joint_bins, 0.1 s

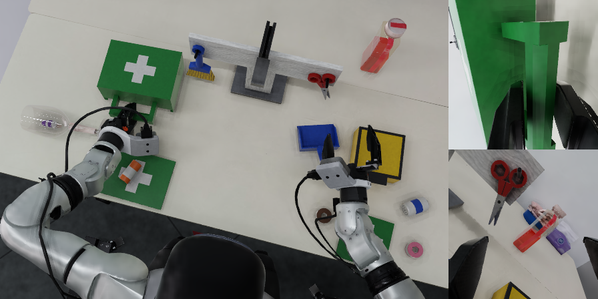R joints -25 -70 39 -20 25 7 -29, 362 -175 148, 97 23 -2, 19 -71 68, 77. L joints -39 83 -67 -6 -4 17 12, 340 271 43, 85 -5 -52, -53 -2 -85, 19. Camera 74 -2 940, 25 6 -97, 24 -97 0

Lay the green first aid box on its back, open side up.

127 132 128 130 127 127 128 255 121 130 130 128 127 128 118 0
